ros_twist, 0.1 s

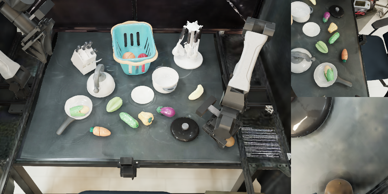R -254 -377 21, 9 3 -100, 71 -71 4, 66. L -78 272 310, -26 -63 -73, -96 10 25, 52. Camera -828 -54 1036, 62 -1 -79, -2 -100 0

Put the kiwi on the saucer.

right_twist: {linear: {x: 0.004, y: -0.001, z: 0.003}, angular: {x: 0.05, y: 0.02, z: -0.03}}
right_gripper: {position: 0.034}
left_twist: {linear: {x: 0.000, y: 0.000, z: 0.000}, angular: {x: 0.00, y: 0.00, z: 0.00}}
left_gripper: {position: 0.052}
